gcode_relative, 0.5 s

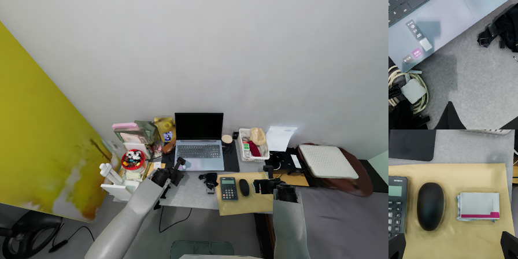R 431 -318 186, 51 0 -86, 5 -100 3, 89. L 476 157 177, 42 -29 -86, -57 -82 0, 0. Base. Camera 156 58 964, 65 2 -76, 2 -100 0

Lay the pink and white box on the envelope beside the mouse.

T1 G91 G1 X1.5 Y5.9 Z2.3 A1.3 B-0.3 C-0.7 S90.0
